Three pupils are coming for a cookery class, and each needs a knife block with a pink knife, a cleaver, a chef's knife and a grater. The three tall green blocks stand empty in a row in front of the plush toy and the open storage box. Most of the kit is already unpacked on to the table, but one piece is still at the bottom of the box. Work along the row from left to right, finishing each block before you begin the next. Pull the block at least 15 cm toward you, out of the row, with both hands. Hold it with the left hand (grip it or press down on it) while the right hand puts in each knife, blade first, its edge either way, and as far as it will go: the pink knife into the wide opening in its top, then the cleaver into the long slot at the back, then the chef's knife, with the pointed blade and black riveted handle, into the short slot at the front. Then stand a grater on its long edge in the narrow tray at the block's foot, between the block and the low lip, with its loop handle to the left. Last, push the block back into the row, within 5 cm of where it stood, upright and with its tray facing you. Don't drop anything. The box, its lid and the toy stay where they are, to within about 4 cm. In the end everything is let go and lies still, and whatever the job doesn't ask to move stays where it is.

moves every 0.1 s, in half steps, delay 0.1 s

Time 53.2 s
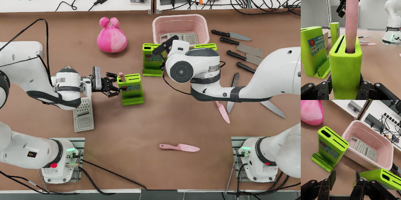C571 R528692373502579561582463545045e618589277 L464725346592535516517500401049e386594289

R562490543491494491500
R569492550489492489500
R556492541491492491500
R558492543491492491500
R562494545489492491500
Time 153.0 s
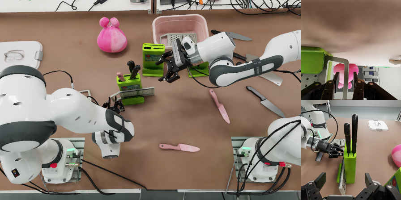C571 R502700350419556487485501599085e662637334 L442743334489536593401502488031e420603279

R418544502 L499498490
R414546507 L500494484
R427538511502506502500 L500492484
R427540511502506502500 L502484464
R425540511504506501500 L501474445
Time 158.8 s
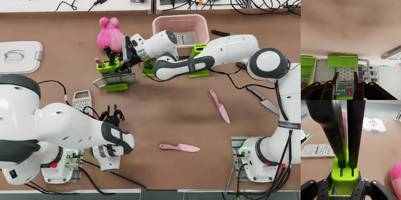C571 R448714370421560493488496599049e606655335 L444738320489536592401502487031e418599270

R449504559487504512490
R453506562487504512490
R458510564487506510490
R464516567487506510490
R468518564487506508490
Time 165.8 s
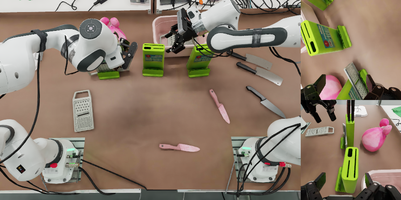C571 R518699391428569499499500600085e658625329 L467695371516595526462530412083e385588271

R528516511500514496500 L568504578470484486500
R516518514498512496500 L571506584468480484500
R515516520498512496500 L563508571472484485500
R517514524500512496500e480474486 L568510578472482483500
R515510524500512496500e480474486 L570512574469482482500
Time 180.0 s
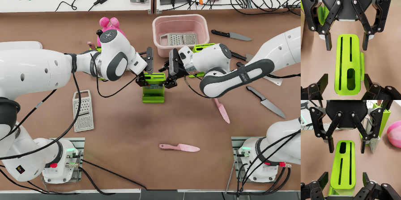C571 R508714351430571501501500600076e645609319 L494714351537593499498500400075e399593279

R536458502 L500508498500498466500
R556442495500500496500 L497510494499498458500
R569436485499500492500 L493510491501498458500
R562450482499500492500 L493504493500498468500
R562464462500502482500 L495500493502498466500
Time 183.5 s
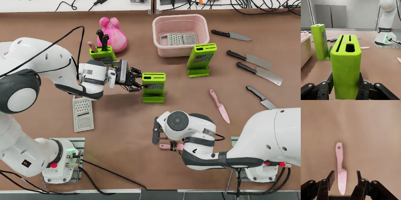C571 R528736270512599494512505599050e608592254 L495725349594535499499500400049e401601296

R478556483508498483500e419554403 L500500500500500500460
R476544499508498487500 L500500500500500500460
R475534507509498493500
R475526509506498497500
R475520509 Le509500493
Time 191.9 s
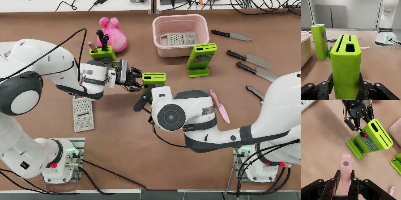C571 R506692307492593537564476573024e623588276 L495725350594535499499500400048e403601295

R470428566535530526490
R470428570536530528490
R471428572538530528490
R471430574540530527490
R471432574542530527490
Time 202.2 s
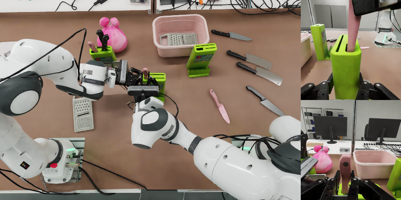C571 R492692348502525597600497499024e582614234 L495725349594535499499500400049e403601295

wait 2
R500502504492500501490
R499504508486500502490
R499508512482500500490
R498514512484500500490
R497520510486500498490
R497524508492498497490
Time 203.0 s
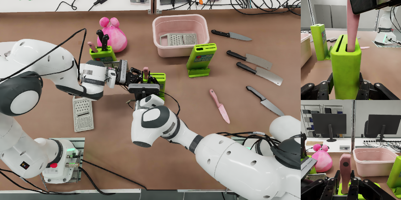C571 R493692349502531595600500498024e583613236 L495725349594535499499500400049e403601295

R495528507493498495490
R495532507495498495490
R495534507495498495490
R493536507496498497490
R493540507
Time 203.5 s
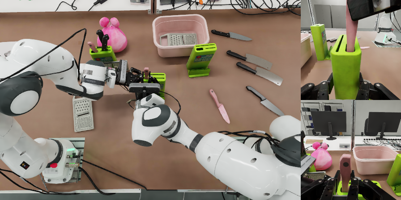C571 R493694349501532595600499499024e583613237 L495725349594535499499500400049e403601295

R493540507
R491538509
R491536511
R489536511
R489538511
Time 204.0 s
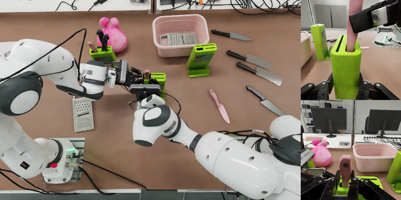C571 R494698348501534594600498499024e582613237 L495725349594535499499500400048e403601295

R487540512
R487542512
R500500500
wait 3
R494502503
R491506507
R487508510
R485508510
R485514510
R485520510
R485524510
R485530510
R485536512
R485542512
R485546512
R500500500
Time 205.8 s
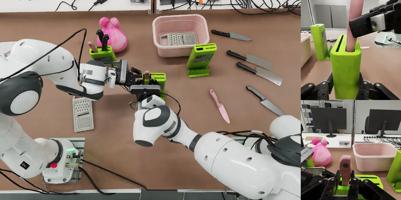C571 R494699348501533594600498499024e582614237 L495725349594535499499500400048e403601295

hold
hold
hold
R500500500500500500514
R500500500500500500511
R500500500500500500511
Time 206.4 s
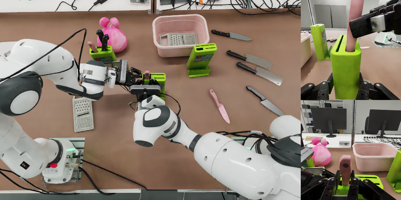C571 R494699348501533594600498499032e582614236 L495725350594535499499500400048e403601295

R500500500500500500505
R503500506 L501500496
R503500510 L503500492
R503500510 L503500492
R501500508 L503500492
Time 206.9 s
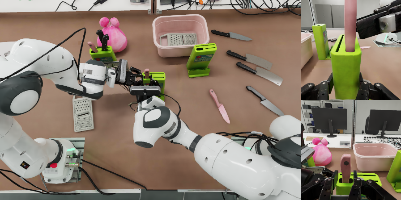C571 R494699348501533594600498499035e582614236 L494725350594535500499500400048e403601295

R500502504 L503500492
R498502502 L503500492
L503500492
L503500492
L503500492
R496502500 L503500494
R496502500 L501500496
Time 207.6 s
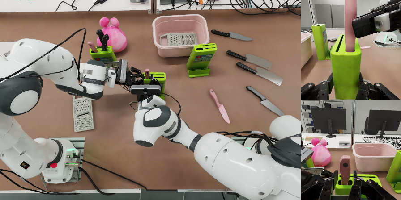C571 R494698348502533594600498499035e582614236 L495725350594535499499500400048e403601295

R496502499
R496502499
R496502499
R496500499
hold
R496498500
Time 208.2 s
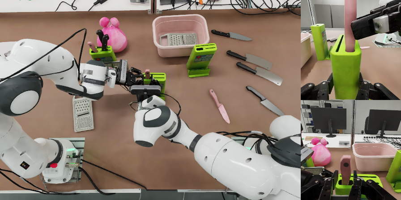C571 R494699348501533594600498499035e582614236 L495725349594535499499500400048e403601295

hold
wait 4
R501498494
R500496486
R502488468
R502480449498500498500
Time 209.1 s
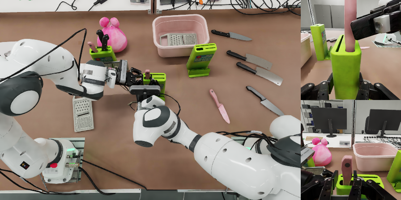C571 R493699347501534594600499500034e583613236 L495725349594535499498500400048e403601295

R512474436493500495500
R522474431487498490500
R539480443475496479500
R557488459464496472500
R576496478458494469500
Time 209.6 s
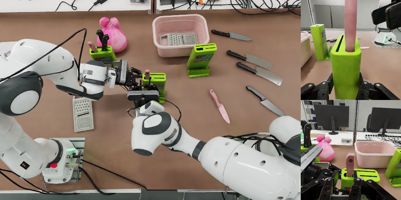C571 R493695338500541591600493503034e589607239 L495725349594534499498500400048e403601295

R586500491452492468500
R597506500449492466500
R604510507447492466500e590432592
R611512514449490466518
R613514518452488468518
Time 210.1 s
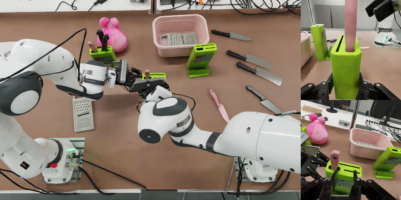C571 R507693340507564577597477511035e601595252 L495725349594534499499500400048e403601295

R590516509463490476517
R588518509465490478505
R590518511465490478500
R588518513467490478500
R593518519467490478500
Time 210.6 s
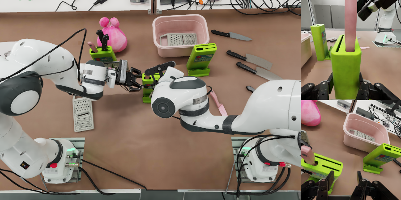C571 R523694346513578561592467523052e615589267 L495725349594534499499500400048e403601295

R597518522465490478500
R600518524465490478500
R574518513472492485500
R574518511474490487500e567502566
R578520512474490485500e571506568
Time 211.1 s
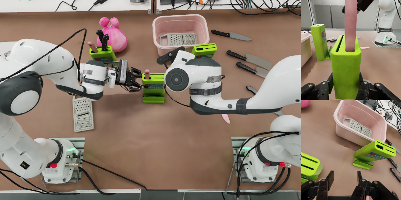C571 R538695353518586549587463532052e626588278 L495725349594534499499500400048e403601295

R587520519472488483500
R570518515478488487500
R571518517478486489500
R575518521478484489500
R586520530478484487500
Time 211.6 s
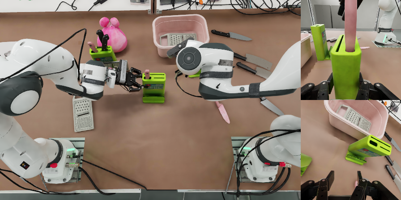C571 R551696358522590537583463541052e636589286 L495725349594534499499500400048e403601295

R572518525482486488500
R572520527483486490500
R574520527482486488500
R583522532480484486500
R568520526485486490500
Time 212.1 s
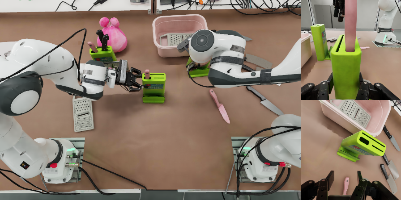C571 R565699365525593528579464550052e645591292 L495725349594534499499500400048e403601295

R570520530485486490500
R572520531485486490500
R581522536483484490500
R566516530487486492500
R567516534487486492500
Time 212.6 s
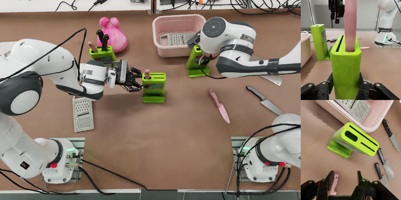C571 R577702371526594521575467557052e651593295 L495725349594534499499500400048e403601295

R569518536485486492500
R578520543485484490500
R563516535487486492500
R563520536487486492500
R565522536485484492500
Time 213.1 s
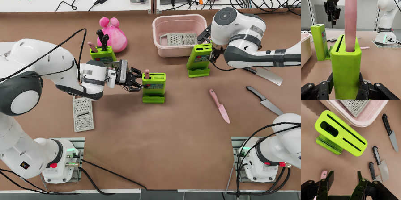C571 R589705378528595514571470564052e656596298 L495725349594534499499500400048e403601295

R574526543485484492500
R557522535487486494500
R557524535487486494500
R557528537485484494500
R564532542483482492500
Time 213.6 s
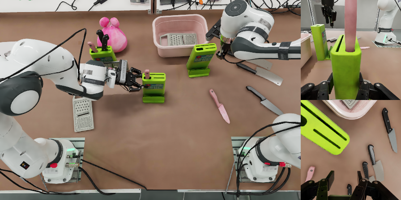C571 R604710386529595507566474571052e661600302 L495725349594534499499500400048e403601295

R549528536485486494500
R549532538485486494500
R551534540485484494500
R560540545483482492500
R547532536487484494500
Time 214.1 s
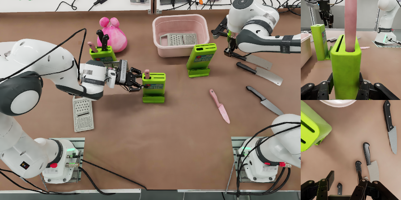C571 R616716393530595501561480577052e665605307 L495725349594534499499500400048e403601295

R545538539485484494500e507536541
R548542542485482494500e506540546
R556546547483480492500
R543536541485484494500
R541544541483484494500
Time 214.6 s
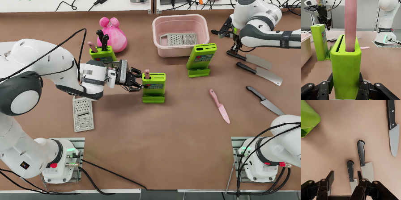C571 R625722400531595495555486582052e668610313 L495725349594534499499500400048e403601295

R544550543483482494500
R548558548481478492500
R537548540485482494500
R531556536483484494500
R526558533485484494500
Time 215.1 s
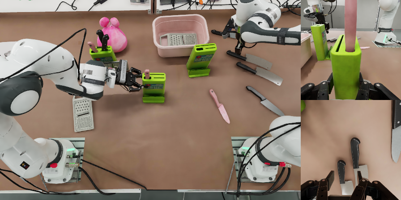C571 R634732406532594489548494587052e669619320 L495725349594535499499500400048e403601295

R526556533485482492500
R520548528487484494500
R513542523491488493500
R508534519493490493500e479526527
R506528515495490493500e478520521
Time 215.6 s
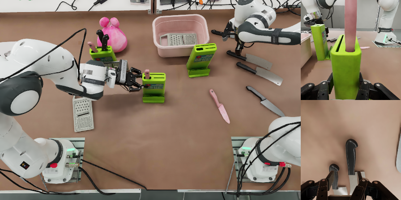C571 R638743409534593484544500590052e669627326 L495725350594535499499500400048e403601295

R506520513497490492500
R502516514497490494500
R502514514499490494500
R502516514499492494500
R502518514499492494500
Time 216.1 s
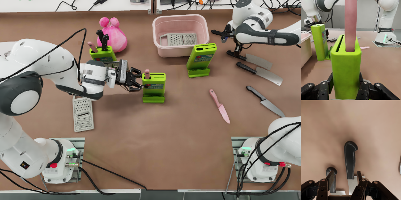C571 R639746409535592482543501590052e668630328 L495725350594535499499500400048e403601295

R500516514499492494500
R500510514501492496500
R499504512501492496500
R499500512501492496500
R499498512501492496500
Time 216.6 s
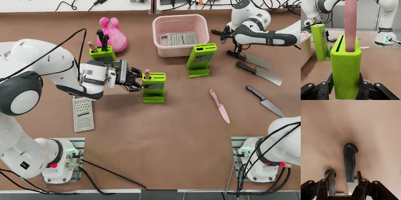C571 R639748409535592482543502590052e668631329 L495725350594535499499500400048e403601295

R499498512501492496500
R499498510501494496500
R499500508
hold
hold
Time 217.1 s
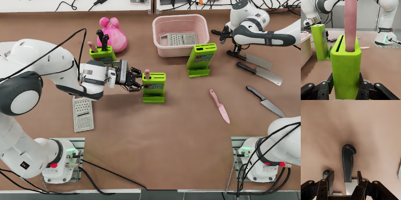C571 R638748411537591484539500592052e667631330 L495725350594535499499500400048e403601295

hold
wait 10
R506500499
R510502501
R510502501
R508508501
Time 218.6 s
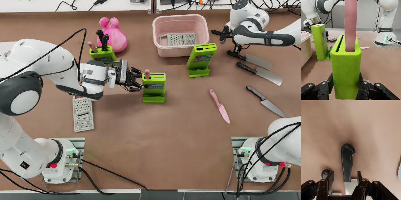C571 R639748411537591484540500592052e667632330 L495725350594535499499500400048e403601295

R504514501
R502516502
R498518502
R498520502
R497518504
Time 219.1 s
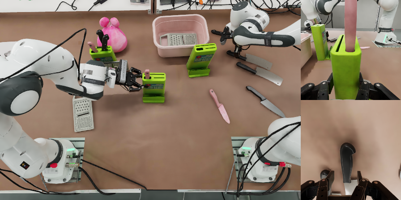C571 R640751411537591483540501592052e668633330 L495725350594535499499500400048e403601295

R497520506
R495520509
R495518509
R493520509
R493522511
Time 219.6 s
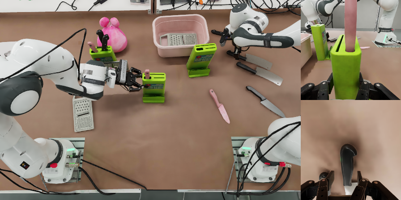C571 R641753410537591482539502592052e668634331 L495725350594535499499500400048e403601295

R491520511
R491516511
R491510511
R493506511
R493504511
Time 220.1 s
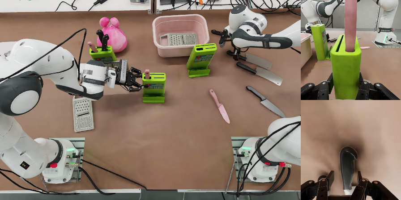C571 R640755411537591482539502592052e668635331 L495725350594535499499500400048e403601295

R495504509
R497502504
hold
hold
hold
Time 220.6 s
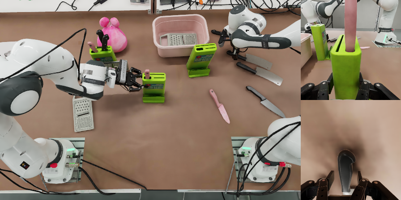C571 R639756411537591484539501592052e667636332 L495725350594535499499500400048e403601295

hold
hold
R502498500500500500460
R502498500500500500460
R502498500500500500460
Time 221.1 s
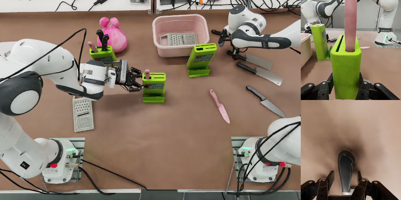C571 R639756412537591484540500592033e667636332 L495725350594535499499500400048e403601295

R502500498500500500465
R502500498500500500471
R502500498500500500471
R502500498500500500471
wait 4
R502492498
R502484498
R498460498502502500490
R496434497
R483398490508508501490
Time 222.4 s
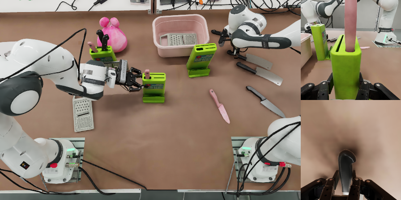C571 R640754412537592484540499592030e667633330 L495725350594535499499500400048e403601295

R469370480510512503490
R451352462517518506490
R439344449519520506490e486374419
R426352439523522507490e479370410
R419360435525522507490
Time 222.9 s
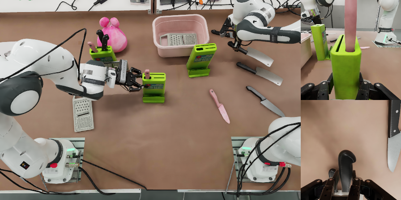C571 R628729411529595494551490585030e667619321 L495725350594535499499500400048e403601295

R411372432527522509490
R409380431528522511490
R405388431528522511490
R405392433528522511490
R403396435528524511490e434408387
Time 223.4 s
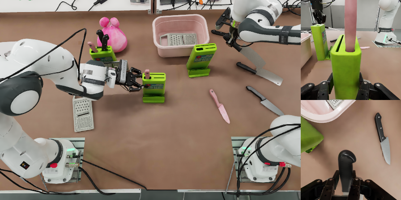C571 R607708402519598509564481574030e662603306 L495725350594535499499500400048e403601295

R402398438528524513490e427414384
R402400442530524510490
R404402443532524510490
R403406446532524510490
R397410446530524514490
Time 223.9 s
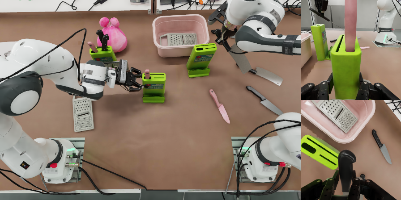C571 R588692393513596524575475561030e656593292 L495725350594535499499500400048e403601295

R393408451530524516490
R392404457532522518490
R390398461535520520490
R388396460535520522490
R388392458535520524490
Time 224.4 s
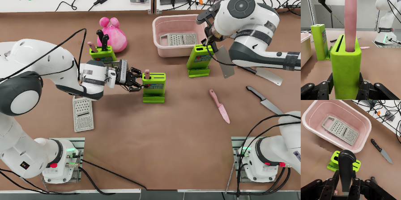C571 R566677382508591541586473544030e653589283 L495725350594535499499500400048e403601295

R390390455535520526490
R391388453537520526490
R391386453537520526490
R391386453539522525490
R392384455539524525490
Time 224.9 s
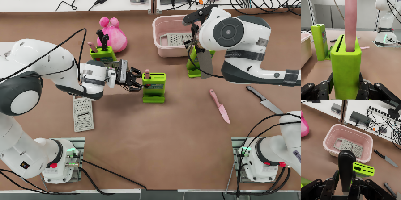C571 R544662371499580560594480528030e650588279 L495725350594535499499500400048e403601295

R401394466539524523490e450492484
R406404473537522520490e440492485
R413414479532520518490
R413418479532520518490
R413418479535522520490
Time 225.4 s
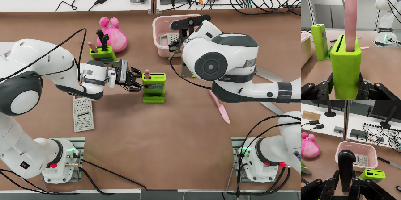C571 R528650363496567574598490514030e643587276 L495725350594535499499500400048e403601295

R421426482532520518490
R415436480533520520490
R409442481535520520490
R428448489528516515490
R428458491522512511490
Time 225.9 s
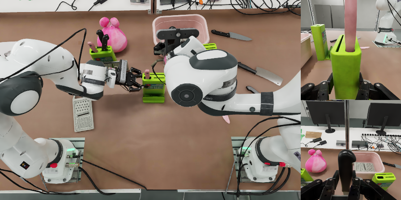C571 R515646358497553585600500504030e631586272 L495725349594535499499500400048e403601295

R433466494517510508490
R437466496515510508490
R451464498513508506490
R455468498511506505490
R459470497509504505490
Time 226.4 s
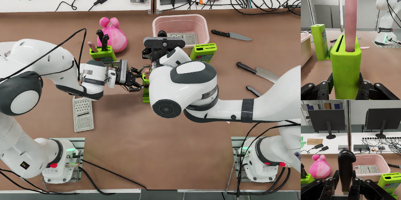C571 R506648357498547588600502501029e621587269 L495725349594535499499500400048e403601295

R461470497506504503490
R463470497504504503490
R463470495504504503490
R465472494503504506490
R465474492503504506490
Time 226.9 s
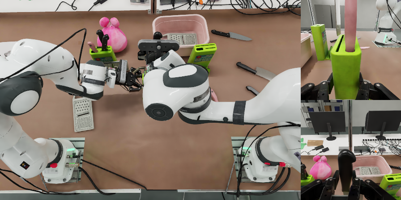C571 R503648357499545589600502500029e617588268 L495725349594535499499500400048e403601295

R465476492501504506490
R467476492
R471474494
R475472493
R479472493
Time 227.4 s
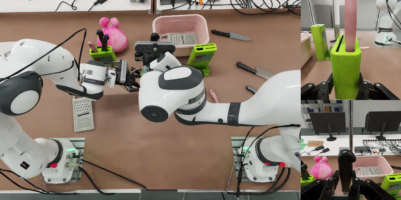C571 R501649356499545589600502500029e614589267 L495725349594535499499500400048e403601295

R481470494
R483474494
R490480497
R498490498
hold
